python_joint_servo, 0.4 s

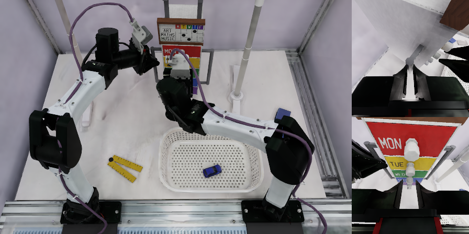R joints 55 100 76 8 58 12, 385 -4 258, 98 -8 -16, -7 -100 3, 36. L joints -14 101 85 -7 41 17, 463 83 261, 51 -81 -29, -85 -53 -2, 12. Camera -175 0 944, 51 2 -86, 0 -100 -2
right.servo_j([0.963, 1.746, 1.322, 0.137, 1.013, 0.213])
right.gripper.move(0.036)
left.servo_j([-0.246, 1.759, 1.482, -0.117, 0.722, 0.297])
left.gripper.move(0.012)

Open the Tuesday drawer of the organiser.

right.servo_j([0.991, 1.708, 1.358, 0.066, 1.040, 0.230])
left.servo_j([-0.246, 1.759, 1.482, -0.117, 0.721, 0.299])
left.gripper.move(0.000)
